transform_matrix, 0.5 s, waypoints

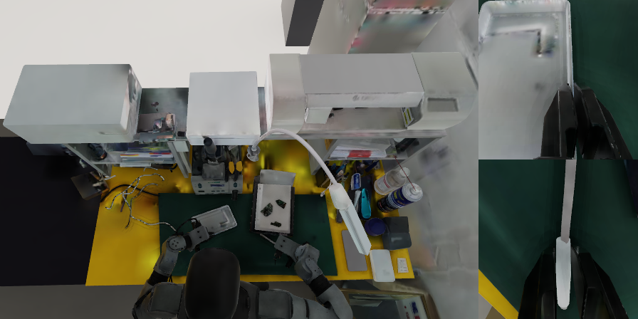R 151 -236 14, 7 15 -99, 88 -48 -1, 11. L 202 63 16, 33 -73 -60, -91 -42 0, 2. Camera 65 -36 1097, 39 1 -92, 6 -100 1
right matrix: 0.472 0.878 0.074 0.151 0.865 -0.478 0.152 -0.236 0.169 -0.008 -0.986 0.014; gripper: 0.011
left matrix: 0.254 -0.909 0.331 0.202 -0.545 -0.418 -0.727 0.063 0.799 0.005 -0.601 0.016; gripper: 0.002

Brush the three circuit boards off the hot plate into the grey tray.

right matrix: 0.399 0.913 0.090 0.158 0.878 -0.408 0.249 -0.251 0.264 -0.020 -0.964 0.069; gripper: 0.000
left matrix: 0.140 -0.976 0.164 0.173 -0.594 -0.215 -0.775 0.062 0.792 0.011 -0.610 0.054; gripper: 0.000
